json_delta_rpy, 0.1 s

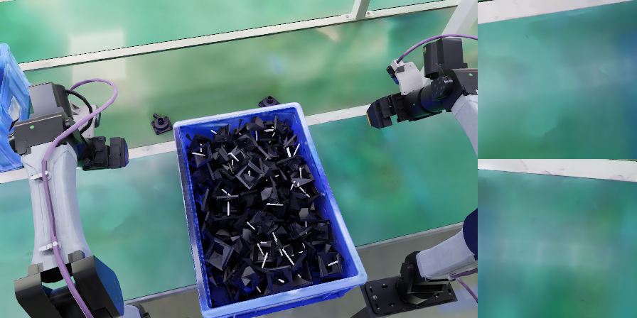R 359 -337 232, 51 8 -86, 14 -99 0, 93. L 348 345 239, 43 -5 -90, -9 -100 1, 93. Camera -132 127 909, 53 -10 -84, -19 -98 0

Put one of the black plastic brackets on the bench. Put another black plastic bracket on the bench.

{"right": {"position": {"x": 11.3, "y": 3.7, "z": -7.2}, "rotation": {"roll": 0.2, "pitch": -0.8, "yaw": 1.7}}, "left": {"position": {"x": 10.0, "y": -1.9, "z": -6.8}, "rotation": {"roll": 0.1, "pitch": 0.0, "yaw": -0.8}}}
